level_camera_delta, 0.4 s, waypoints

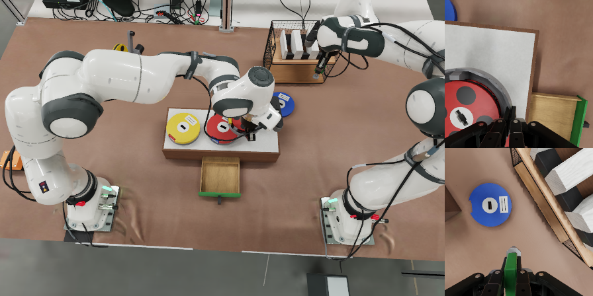R 415 884 745, 0 100 -1, 52 0 85, 14. L 107 914 457, 1 100 0, 7 0 -100, 4. Camera 1116, 1 92 40, 100 -1 0

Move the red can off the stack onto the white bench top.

R500502504500500500487 L565530500500512502496
